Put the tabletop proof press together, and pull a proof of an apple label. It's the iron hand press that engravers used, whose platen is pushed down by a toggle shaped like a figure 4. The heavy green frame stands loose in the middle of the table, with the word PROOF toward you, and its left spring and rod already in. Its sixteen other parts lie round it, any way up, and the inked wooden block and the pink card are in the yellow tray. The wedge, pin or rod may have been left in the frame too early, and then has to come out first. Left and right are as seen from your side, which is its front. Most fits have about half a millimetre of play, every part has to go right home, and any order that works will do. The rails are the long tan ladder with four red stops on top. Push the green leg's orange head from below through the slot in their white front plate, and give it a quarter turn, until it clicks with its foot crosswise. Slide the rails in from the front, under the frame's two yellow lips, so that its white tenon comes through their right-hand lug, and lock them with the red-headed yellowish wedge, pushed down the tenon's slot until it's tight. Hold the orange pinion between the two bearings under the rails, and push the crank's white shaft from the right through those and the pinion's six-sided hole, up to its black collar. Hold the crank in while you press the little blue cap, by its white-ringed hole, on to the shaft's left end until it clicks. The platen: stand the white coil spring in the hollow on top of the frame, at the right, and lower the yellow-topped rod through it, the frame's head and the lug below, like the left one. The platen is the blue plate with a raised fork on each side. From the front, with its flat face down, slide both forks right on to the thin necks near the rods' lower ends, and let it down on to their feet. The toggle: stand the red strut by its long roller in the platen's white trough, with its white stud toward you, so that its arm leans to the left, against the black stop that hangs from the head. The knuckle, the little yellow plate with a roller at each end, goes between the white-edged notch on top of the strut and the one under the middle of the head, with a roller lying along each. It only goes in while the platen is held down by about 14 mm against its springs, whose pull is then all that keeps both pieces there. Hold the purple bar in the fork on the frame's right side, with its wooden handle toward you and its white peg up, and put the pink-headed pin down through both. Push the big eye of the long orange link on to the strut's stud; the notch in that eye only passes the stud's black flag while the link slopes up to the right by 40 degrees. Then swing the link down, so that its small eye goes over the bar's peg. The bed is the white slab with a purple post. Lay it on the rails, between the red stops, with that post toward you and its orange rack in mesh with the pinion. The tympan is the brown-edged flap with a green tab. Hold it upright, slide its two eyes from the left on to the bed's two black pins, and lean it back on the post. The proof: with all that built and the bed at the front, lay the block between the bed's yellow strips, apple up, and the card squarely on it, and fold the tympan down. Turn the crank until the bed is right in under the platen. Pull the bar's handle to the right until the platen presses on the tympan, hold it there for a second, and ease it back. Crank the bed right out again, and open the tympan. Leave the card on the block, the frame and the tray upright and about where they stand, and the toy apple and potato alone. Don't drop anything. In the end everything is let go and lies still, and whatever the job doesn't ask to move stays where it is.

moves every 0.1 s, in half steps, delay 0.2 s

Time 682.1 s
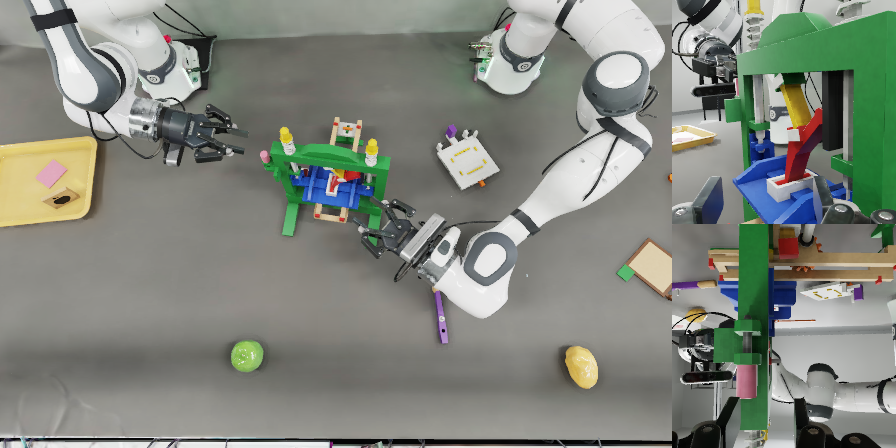C572 R441695369595527488513497599035e358594461 L504714336424498565565500576059e630676378

R492492463494510498500
R494492464494510498500
R494492464494510498500
R496494472494508498500
R497498482496504500500
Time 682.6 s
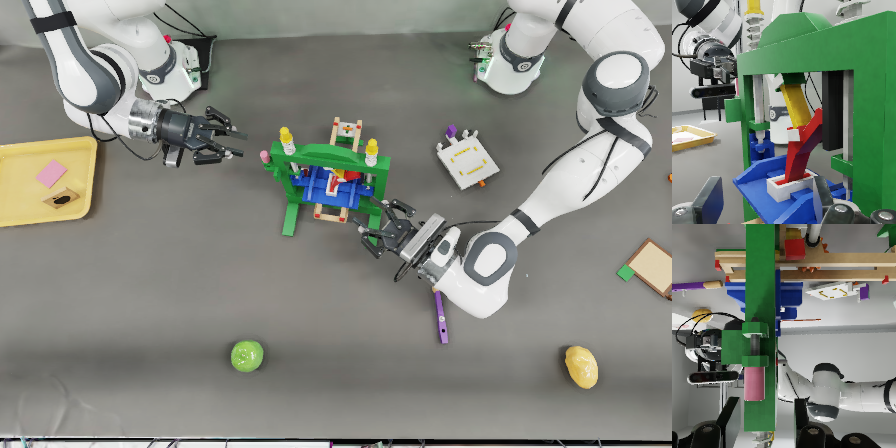C572 R441695367595527486516497599035e358594460 L504714336424498565565500576059e630676378

R501500492
hold
hold
hold
R502498504
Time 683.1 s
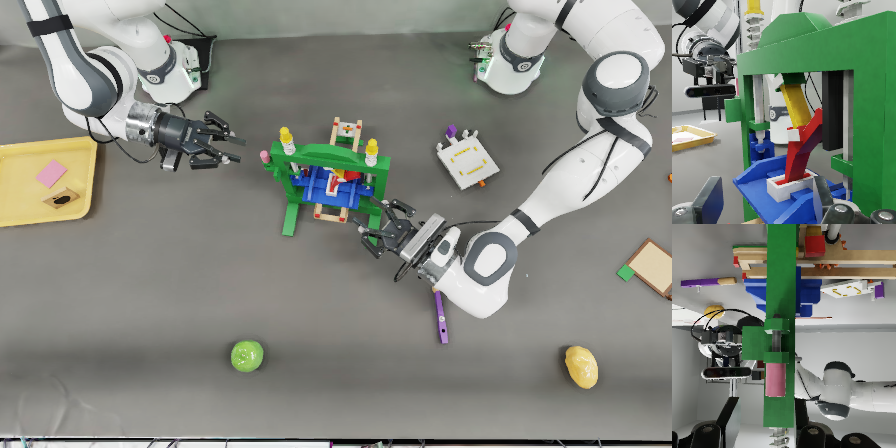C572 R440694364595526482518499598035e358594459 L504714336424498565565500576059e630676378

R502498504
R502500504
R502500504
R502500504
hold
L506496494
L513492489500498498500
L525468478498494494500
L536446470499490488500
L542426467497486482500
